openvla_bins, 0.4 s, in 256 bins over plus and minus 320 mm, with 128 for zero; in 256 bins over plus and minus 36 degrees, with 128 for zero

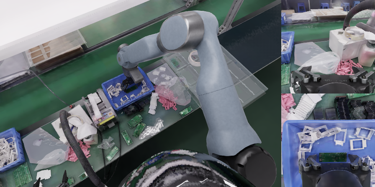R -49 -27 1015, 0 44 90, -86 45 -22, 82. L -366 335 728, -21 -48 85, 96 -25 10, 103. Camera 918, 0 -44 -90

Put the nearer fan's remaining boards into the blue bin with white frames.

129 127 124 128 128 128 211 128 128 128 128 128 128 255
